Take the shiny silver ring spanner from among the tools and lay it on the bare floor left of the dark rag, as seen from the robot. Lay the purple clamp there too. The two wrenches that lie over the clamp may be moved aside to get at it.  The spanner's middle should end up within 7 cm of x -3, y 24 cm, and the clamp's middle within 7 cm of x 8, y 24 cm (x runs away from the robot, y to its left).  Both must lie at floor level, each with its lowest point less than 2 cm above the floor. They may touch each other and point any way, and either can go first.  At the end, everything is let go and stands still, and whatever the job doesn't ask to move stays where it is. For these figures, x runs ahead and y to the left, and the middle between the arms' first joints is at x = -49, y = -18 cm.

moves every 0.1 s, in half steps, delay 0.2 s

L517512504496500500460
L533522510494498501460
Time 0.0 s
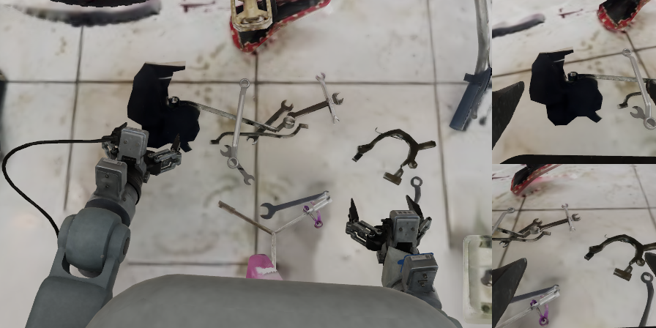C576 R559742297497557582600500504102e571668150 L454743332516559579598502478101e422689185

L560534517490498501460
L575546519486498502464e513532561
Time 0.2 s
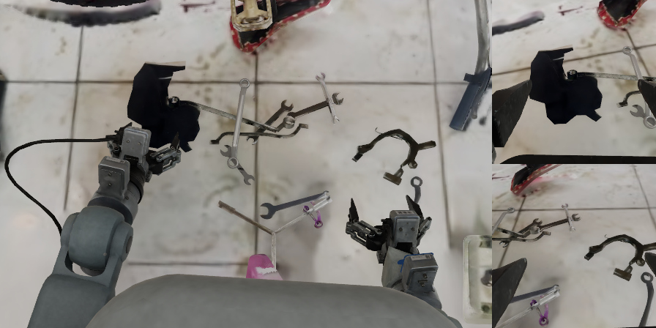C576 R559742297497557582600500504102e571668150 L457745333515560578598503479072e424691187

L588554528486498500476e515536575
L590564530484498502488
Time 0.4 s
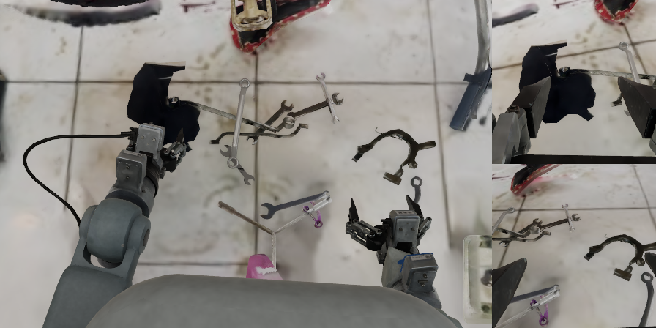C576 R559742297497557582600500504102e571668150 L464750335514564575598502481048e427694192

L592572531482496500500
L589574534482496502500e553530586
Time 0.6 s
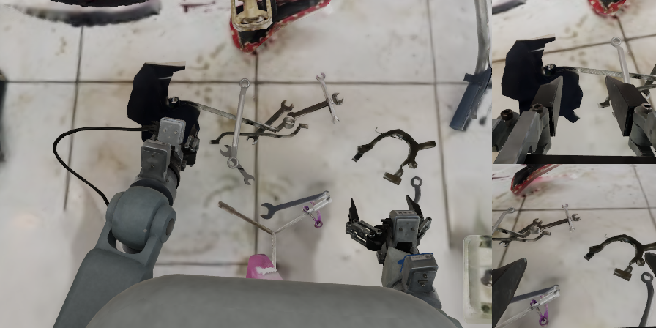C576 R559742297497557582600500504102e571668150 L473756338512569572598502482037e431698199

L577578537482498502500e537522594
L573582538482500502500
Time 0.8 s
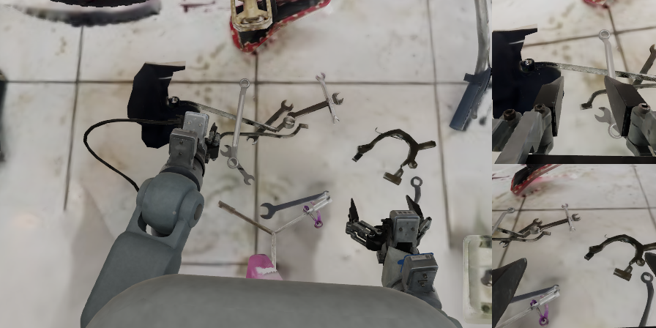C576 R559742297497557582600500504102e571668150 L482763341510573567599501484036e438701208

L552576534484498502500
L538568530486498502500e521504574
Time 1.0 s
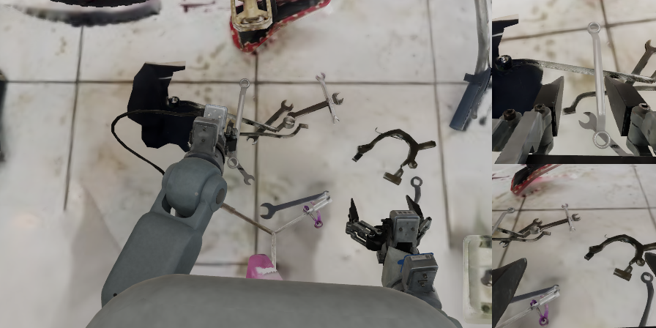C576 R559742297497557582600500504102e571668150 L489771345510577563599500484036e442703216

L517554524492498503500e491502563
L507542521
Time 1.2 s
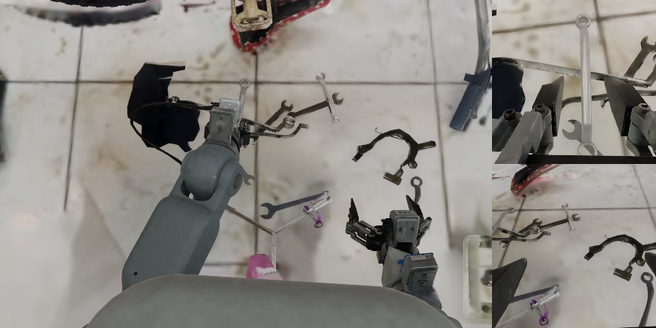C576 R559742297497557582600500504102e571668150 L494778348510580559599499486036e445703224

L501526508
L500510502
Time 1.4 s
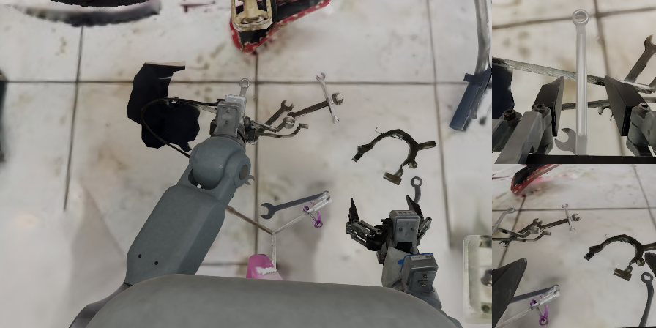C576 R559742297497557582600500504102e571668150 L494782351508581559599500486036e445703228

hold
hold
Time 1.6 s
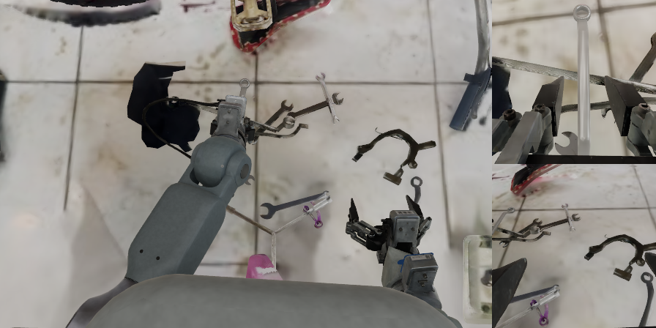C576 R559742297497557582600500504102e571668150 L494783351508581558599500486036e445703229

hold
hold
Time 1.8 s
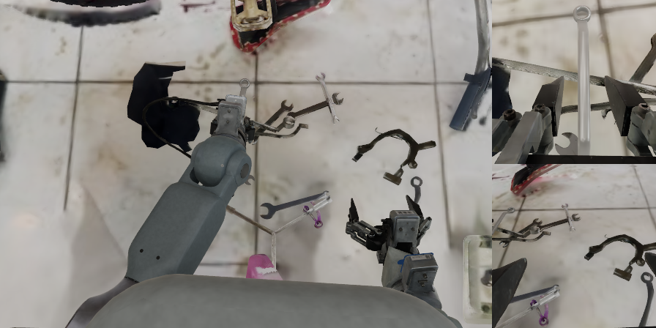C576 R559742297497557582600500504102e571668150 L494783351508581558599500485036e445703230

L505516511
L507532521
L505542526
L503546526e483492558
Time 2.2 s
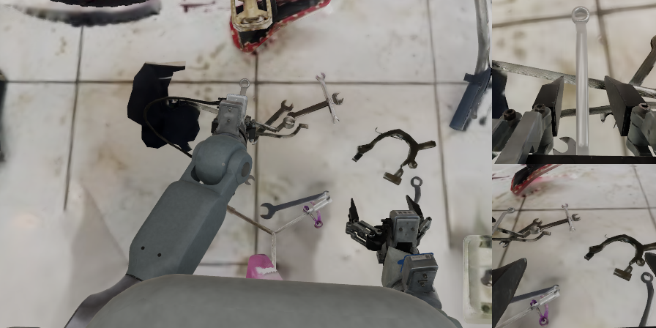C576 R559742297497557582600500504102e571668150 L495786353509581559599500485036e446703232

L503538522e475492557
L492530521
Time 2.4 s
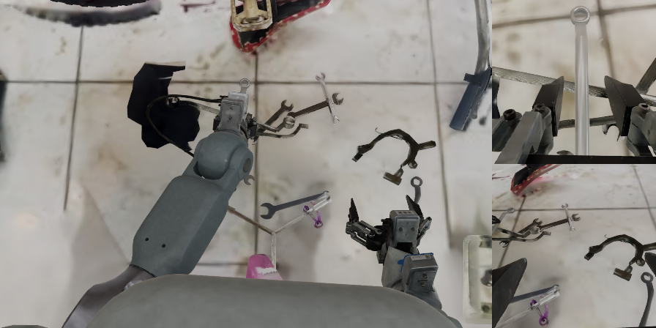C576 R559742297497557582600500504102e571668150 L497790356510581558599498486036e445703237

L500522514
L501518510
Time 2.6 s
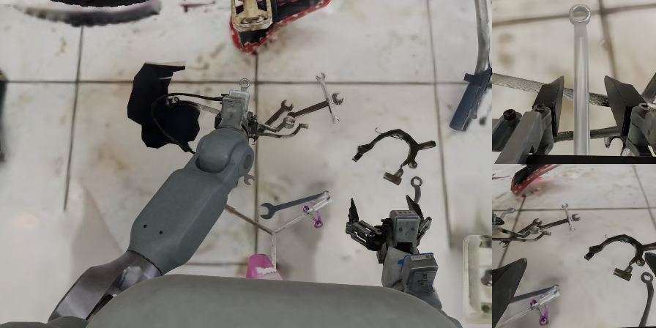C576 R559742297497557582600500504102e571668150 L496793358508581558599500485036e444702242

L500510504500500500464e482494522
L500504500500500500464e480496516
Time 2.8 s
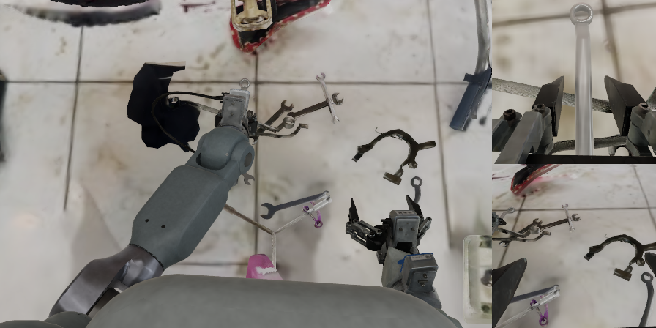C576 R559742297497557582600500504102e571668150 L496795359508581558599500485036e444701244

L494500503500502502476
L498500500500500500487
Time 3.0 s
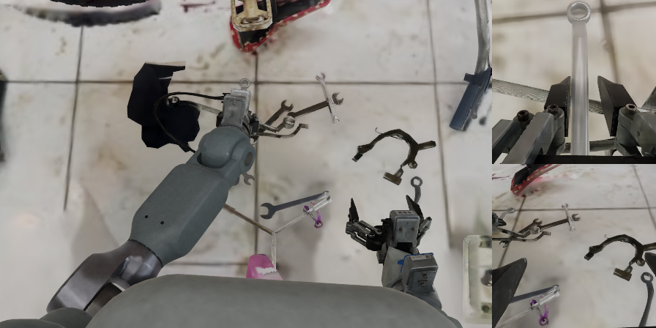C576 R559742297497557582600500504102e571668150 L496795359509581558599500485014e443701246

L498500500500500500487
L500500500500500500487
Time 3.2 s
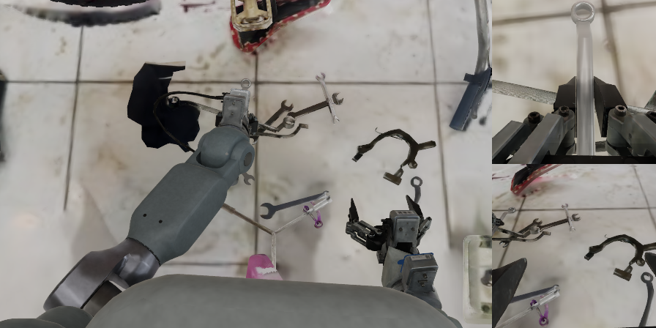C576 R559742297497557582600500504102e571668150 L496795359509581558599500485014e442701246

L500486500
L498472500
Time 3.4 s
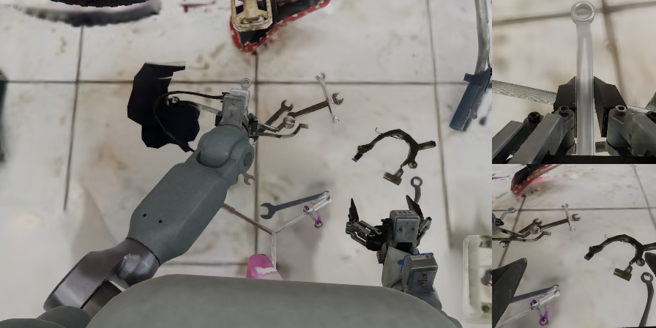C576 R559742297497557582600500504102e571668150 L496795359509581558599500485014e442701246

L502444504
L502426504e460494505
